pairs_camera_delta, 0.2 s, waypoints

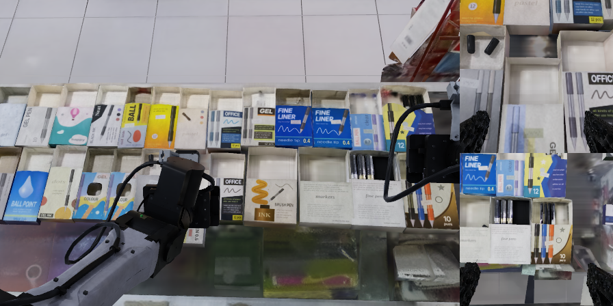R 321 13 701, 8 4 100, 100 2 -8, 94. L -78 79 855, 8 -17 98, 100 2 -7, 83. Camera 846, -5 -47 -88

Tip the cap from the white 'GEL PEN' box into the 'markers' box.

R: position x=+0 y=+0 z=+1 rotation rx=+0.0 ry=+0.2 rz=-0.2 grip=+1 | L: position x=-4 y=+42 z=-18 rotation rx=+2.6 ry=-0.6 rz=-0.2 grip=+2
